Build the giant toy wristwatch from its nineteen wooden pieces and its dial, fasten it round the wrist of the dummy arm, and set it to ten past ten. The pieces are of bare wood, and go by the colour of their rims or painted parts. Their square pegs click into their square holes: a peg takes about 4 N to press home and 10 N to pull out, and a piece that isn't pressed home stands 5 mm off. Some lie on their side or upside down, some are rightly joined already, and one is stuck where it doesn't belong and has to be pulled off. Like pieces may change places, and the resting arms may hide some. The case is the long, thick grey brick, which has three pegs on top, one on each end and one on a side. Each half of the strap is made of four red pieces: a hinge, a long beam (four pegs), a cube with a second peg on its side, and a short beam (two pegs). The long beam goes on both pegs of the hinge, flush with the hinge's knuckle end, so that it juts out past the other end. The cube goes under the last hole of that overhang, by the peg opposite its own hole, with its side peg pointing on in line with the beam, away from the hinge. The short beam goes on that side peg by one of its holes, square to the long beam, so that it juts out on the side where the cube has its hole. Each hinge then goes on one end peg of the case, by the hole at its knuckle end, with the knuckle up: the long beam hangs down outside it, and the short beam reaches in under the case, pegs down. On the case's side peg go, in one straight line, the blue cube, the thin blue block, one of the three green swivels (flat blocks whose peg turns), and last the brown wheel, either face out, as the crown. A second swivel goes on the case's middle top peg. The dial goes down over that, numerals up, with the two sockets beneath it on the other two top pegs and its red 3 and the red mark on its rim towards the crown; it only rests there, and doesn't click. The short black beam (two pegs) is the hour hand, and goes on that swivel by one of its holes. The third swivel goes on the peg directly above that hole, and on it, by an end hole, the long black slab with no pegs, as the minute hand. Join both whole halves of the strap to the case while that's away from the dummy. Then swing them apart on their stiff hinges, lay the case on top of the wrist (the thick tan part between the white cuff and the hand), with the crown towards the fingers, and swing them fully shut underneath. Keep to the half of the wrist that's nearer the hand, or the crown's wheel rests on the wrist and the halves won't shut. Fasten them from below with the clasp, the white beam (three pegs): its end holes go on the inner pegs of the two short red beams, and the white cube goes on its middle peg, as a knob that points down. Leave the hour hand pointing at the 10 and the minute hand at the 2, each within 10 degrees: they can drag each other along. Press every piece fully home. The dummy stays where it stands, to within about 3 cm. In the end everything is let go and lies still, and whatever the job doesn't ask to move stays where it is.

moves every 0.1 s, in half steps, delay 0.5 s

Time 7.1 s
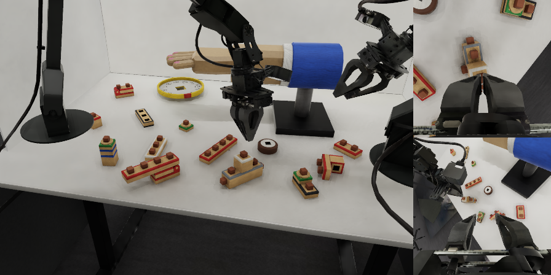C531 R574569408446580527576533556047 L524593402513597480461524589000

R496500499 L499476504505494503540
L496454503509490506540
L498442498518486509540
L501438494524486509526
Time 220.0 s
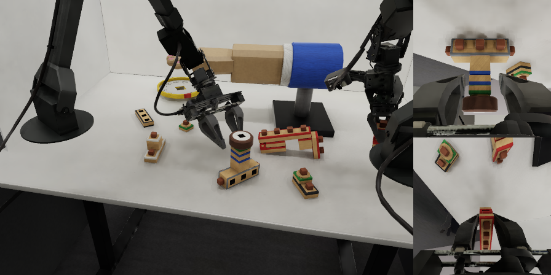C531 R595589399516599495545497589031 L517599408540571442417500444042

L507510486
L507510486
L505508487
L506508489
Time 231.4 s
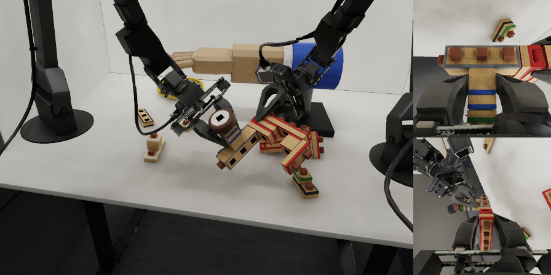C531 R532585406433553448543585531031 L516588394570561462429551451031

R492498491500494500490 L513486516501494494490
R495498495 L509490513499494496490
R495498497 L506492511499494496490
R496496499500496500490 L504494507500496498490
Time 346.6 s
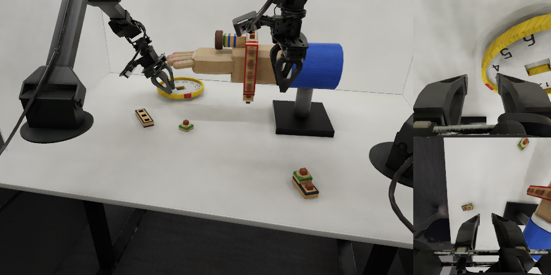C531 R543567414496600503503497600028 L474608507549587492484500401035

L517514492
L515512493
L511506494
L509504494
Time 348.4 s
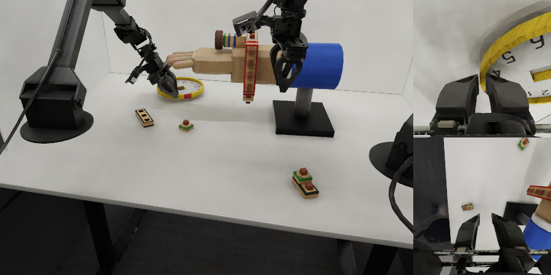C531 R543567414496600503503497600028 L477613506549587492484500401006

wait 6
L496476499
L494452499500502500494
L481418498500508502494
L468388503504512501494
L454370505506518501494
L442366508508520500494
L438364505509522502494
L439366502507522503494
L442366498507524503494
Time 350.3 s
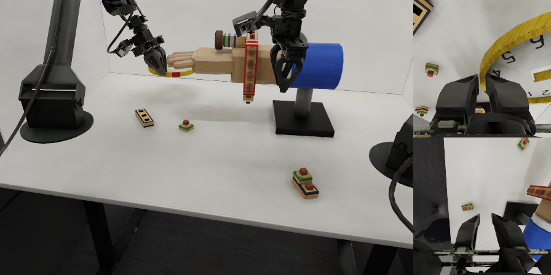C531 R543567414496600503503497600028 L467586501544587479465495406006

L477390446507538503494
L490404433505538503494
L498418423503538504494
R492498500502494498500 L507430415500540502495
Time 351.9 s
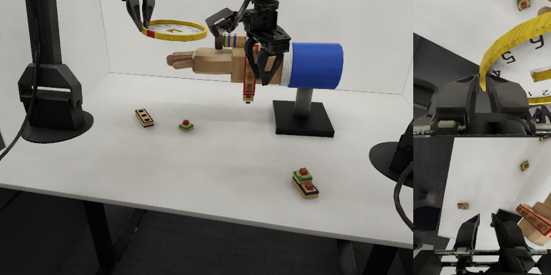C531 R529562415503600508470493595028 L467549451509588452407490465006

R459518510507474494500 L543546442498516500495
R475514509506486499500 L526526466500510500495
R485502505504492501500 L512512487
R491494504 L502504500
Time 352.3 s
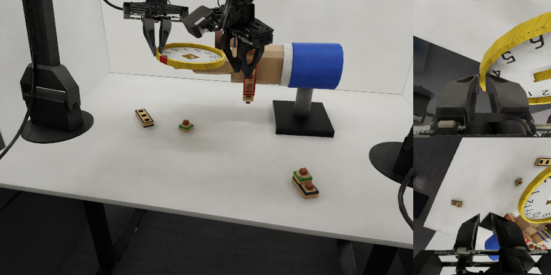C531 R519559416507599514448492585028 L476560437501587451403489479006

R494494501
R494496501
R494494501 L503502504
R494494501
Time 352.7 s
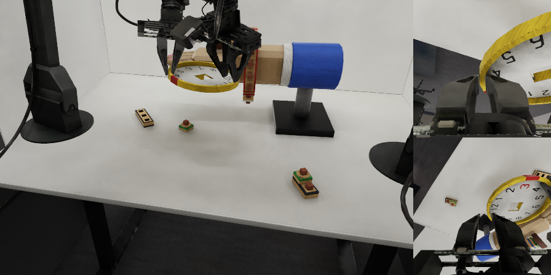C531 R515562417508598517440492579028 L481566429496587450401488487006

R496496501
R496496501
R498498500
R500498500
hold
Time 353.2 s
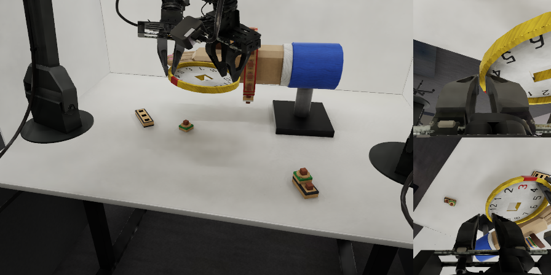C531 R515562417508598517439491579028 L482566429497587450401489487006

hold
R501498504507492493500
R506498507513484485500
R506500507518478480500
R507504507519476476500
R511508506519476474500
R513510505519476474500
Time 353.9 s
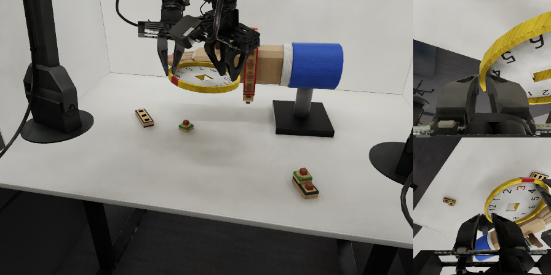C531 R514561418508598519438490578028 L482566430497587450402489487006

R516524509510484482500
R516536509504492489500
R516538509501498494500
R518536509
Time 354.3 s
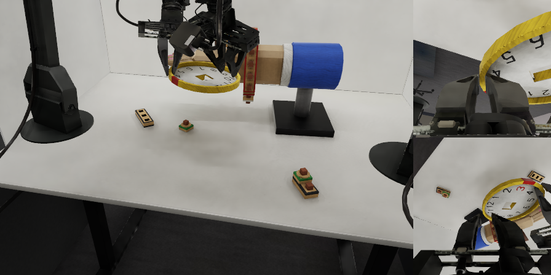C531 R514560419516593533426489567028 L482566430497587450402489487006

R518532509
R518530509
R518528509
R520524506
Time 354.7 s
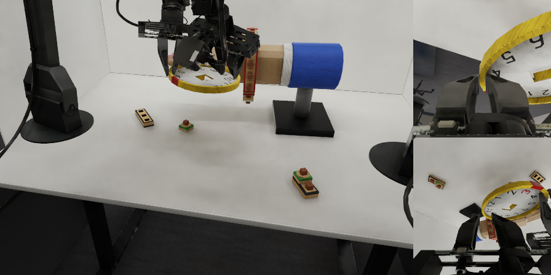C531 R515563421519590539420490560028 L482566430497587450402489487006

R519522504
R519522504
R517524505
R517520505
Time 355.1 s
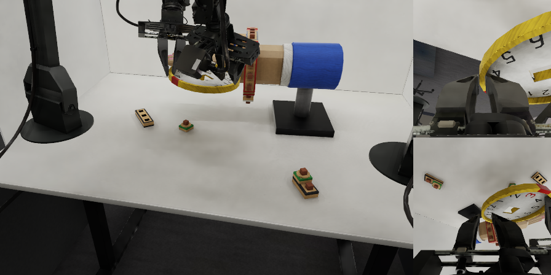C531 R515566422518590540420490559028 L482566430497587450402489487006

R519516502497504496500
R516514501
R516514501
R516514499
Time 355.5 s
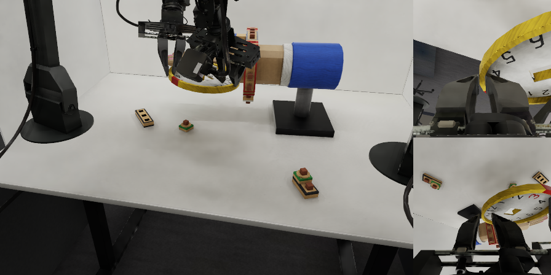C531 R515568423518590540420490559028 L482566430497587450402489487006

R516514499497504496500
R512508500
R508504500500502498472
R504504499500500498472
R500502500500500500484
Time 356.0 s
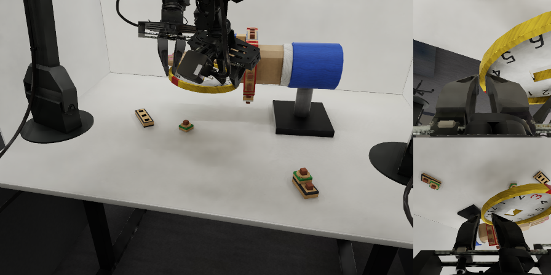C531 R516568423519590540420491559028 L482566430497587450402489487006

R500500500500500500494
R500500500500500500494
R498500500500500500494
hold
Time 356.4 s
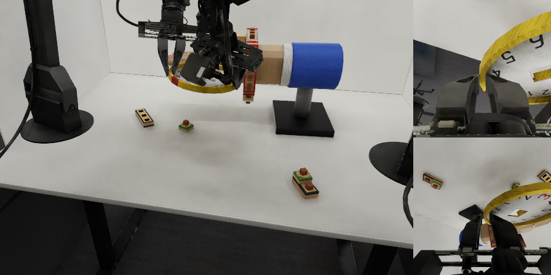C531 R518570423520590539421492560006 L482566430497587450402488487006

hold
hold
hold
L500498500500500500514
L500498498500500500507
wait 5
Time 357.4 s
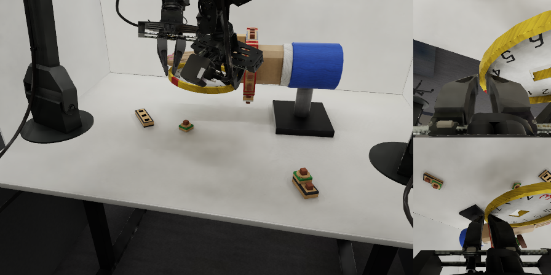C531 R518570423521590538421493560007 L482566430497587450402489486015

L499486506
L499472516
L482462514
L465458509
L442470494
L427480480
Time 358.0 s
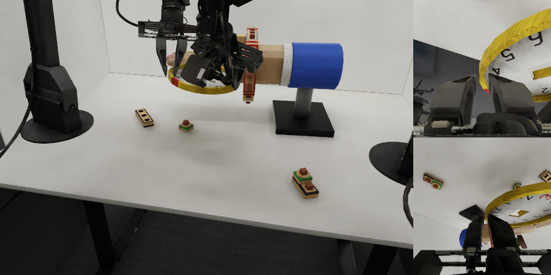C531 R518570423521590538421493560007 L482565430497586450402488487013

L418494468
L417500462
R509482492 L425504462
R517468482 L434504467
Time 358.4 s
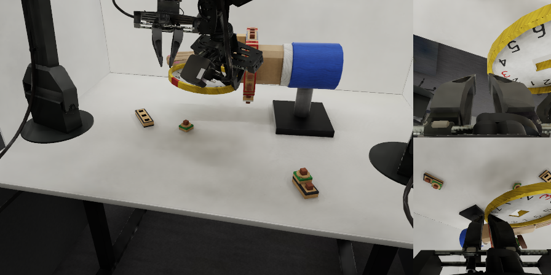C531 R518570423521590538421493560007 L477559431497587450401489487013

R528442466 L452504475
R540428455 L463506481
R552418457 L477506488
R558418466 L488506492
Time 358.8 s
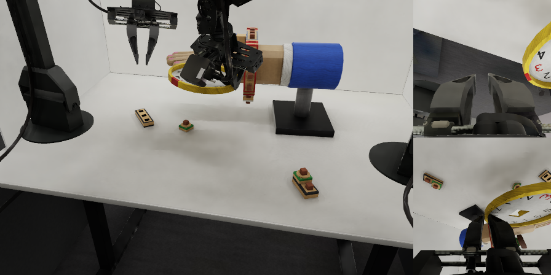C531 R518569423521590538421492561007 L464558425497587451401489487013

R570430504 L495506495
R577444539 L495504497
R584452571 L495504497
R580456580 L495504497
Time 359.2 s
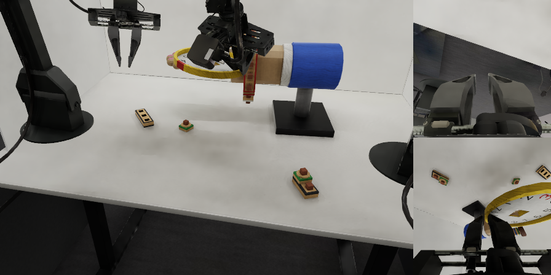C531 R523556418519590539421490561007 L457558422497587451401489487013

R572456583 L498504498
R567458588500506500494 L498504498
R555468591500516498494
R543476591499526496494
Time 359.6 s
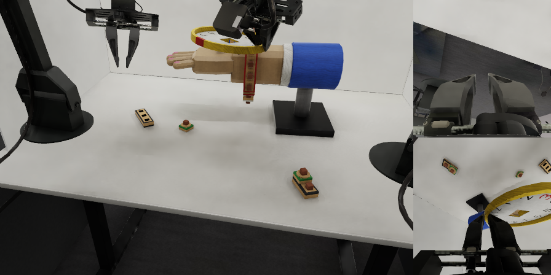C531 R536544422520590539420492560007 L457558422497587451401489487013

R528484576497534495494
R517492564496538493494
R504498550496540493494
R497502544497540495494
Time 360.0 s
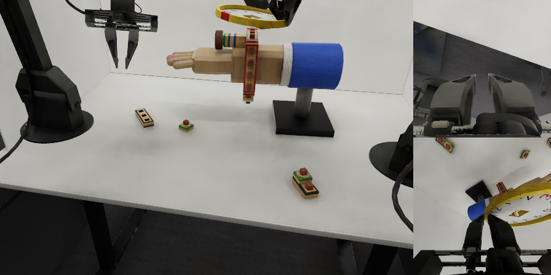C531 R548536438522590539423491563007 L457558421497587451402489486013

R487508535497540495494
R479512529498540492494
R464518522498540492494
R452522516498540492494
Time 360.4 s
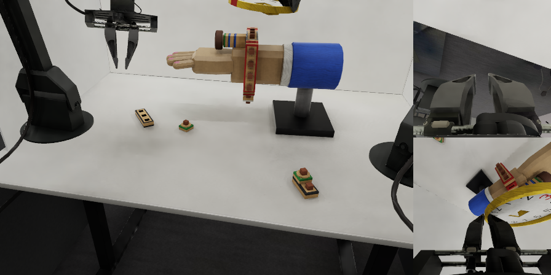C531 R551533449532589532438494578007 L457558421497587451402489486013

R441530510498538492494
R436534507499536494494
R448546505499528496494
R462554502499520496494
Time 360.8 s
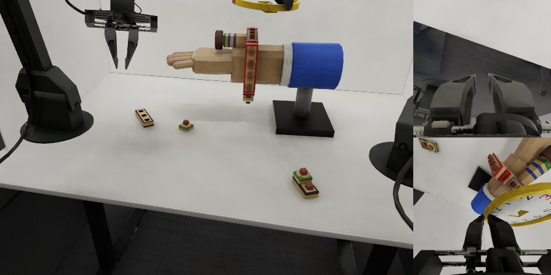C531 R549534455542588522460496592007 L457558421497587451402489486013

R478538501500510498494
R485518499
R489504498
R491502498
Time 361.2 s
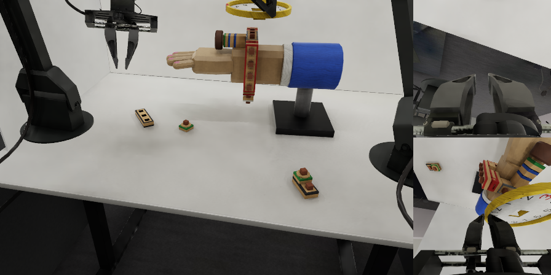C531 R540540457548587511482498598007 L457558421497587450402489486013

R491500498
R491502498
R495502497
R496500499
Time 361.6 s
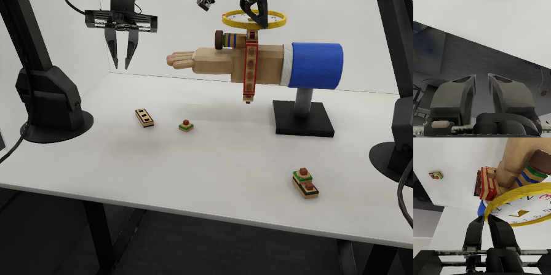C531 R538544457549587508486498599007 L457558421497587450402489486013

hold
hold
hold
hold
hold
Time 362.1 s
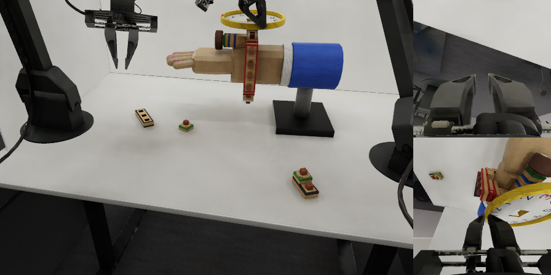C531 R537544457549587509486498599007 L457558421497587450402489486013

R502502502498500498494
R504504501
R504508501
R504512501
R506512501
R506510499
R506506499
R506506499
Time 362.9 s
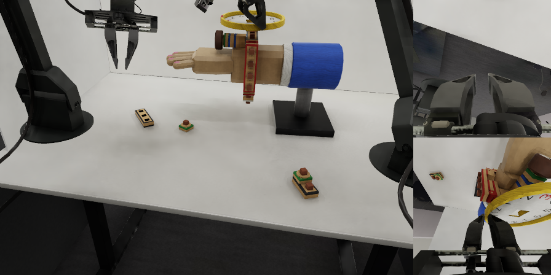C531 R536545457550586508486499599007 L457558421497587450402489486013

R507506496
R506504499
R506502501
hold
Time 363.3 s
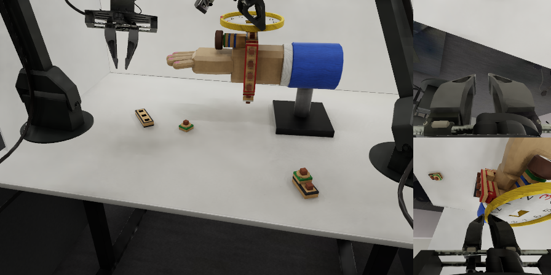C531 R536546457550586508486499599007 L457558421497587450402489486013

hold
hold
hold
R502500500498500502494
R504504499
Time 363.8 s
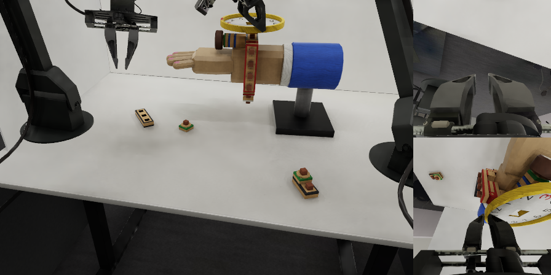C531 R537546457550586508486499599007 L457558421497587450402489486013

R504504497
R502502500
hold
R500498498
R500498498
R499498496
R501494496
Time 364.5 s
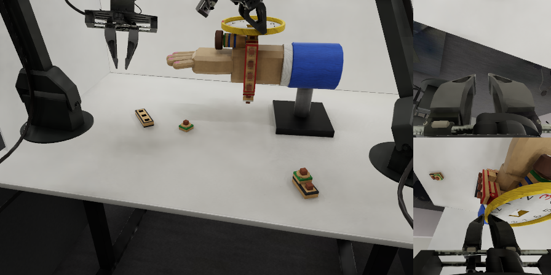C531 R537548457550587507486500599007 L457558421497587450402489486013

R502494498
R502492500
R500492500
R498492498
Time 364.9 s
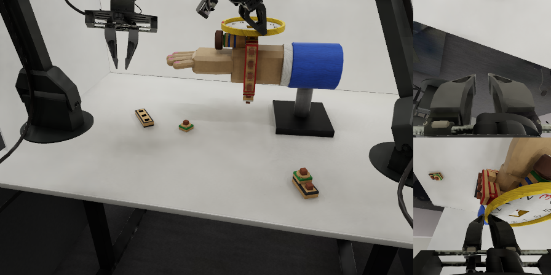C531 R537549457550586507486500599007 L457558421497587450402489486013

R498494498
R497494496
R499494496
R500494498
R500494498
R500494498
R500494498
R498496498
R500496498
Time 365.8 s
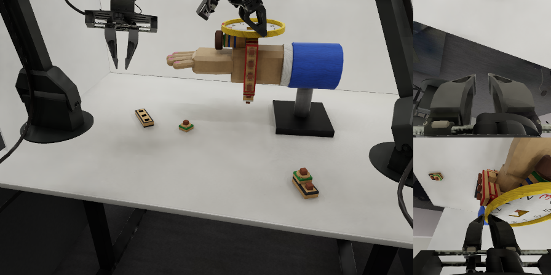C531 R537549457550586507486501599007 L457558421497587450402489486013

R498498498
R498498498
R500502498
hold
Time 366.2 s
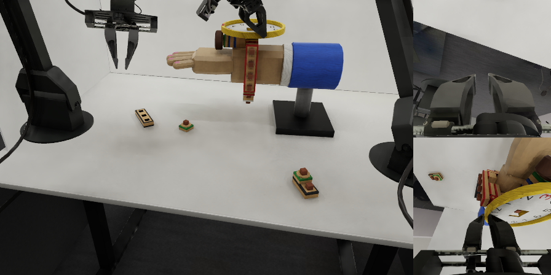C531 R537550457550586507486501599007 L457558421497587450402489486013

R500504498
R500504498
R500506498
R500500500
R500500500
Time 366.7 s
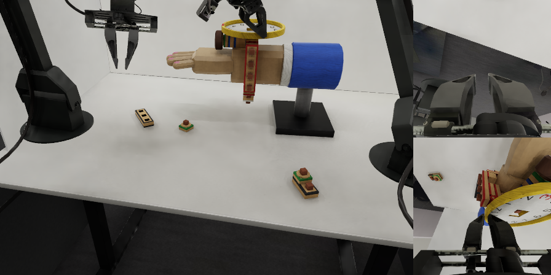C531 R537550457550587507486500599007 L457558421497587450402489486013

hold
hold
R500500500500500500514
R502500500500500500507
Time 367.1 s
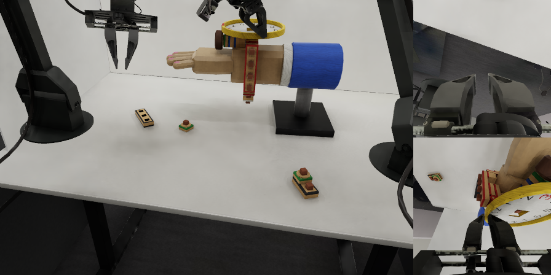C531 R537550457549587507486500599007 L456558421497587450402489486013

hold
hold
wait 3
R485474497 L499508515500498500540
R470450494 L496518529500496498540
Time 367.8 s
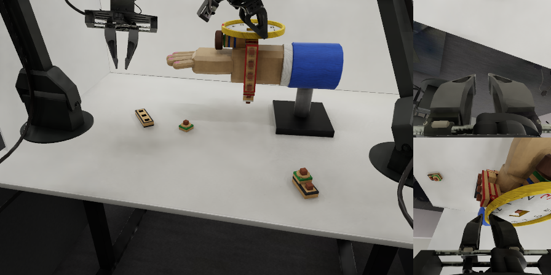C531 R538550457550587507486500599014 L456558421497587450402489486013

R477438468502512508500 L494530548502492498530
R484446442499524515500 L493536563502490498510
R512470412499538523535 L493542573503490495500
R541490392499548527535 L492546579503490495500
R556510384497554527523 L490546582503488495500
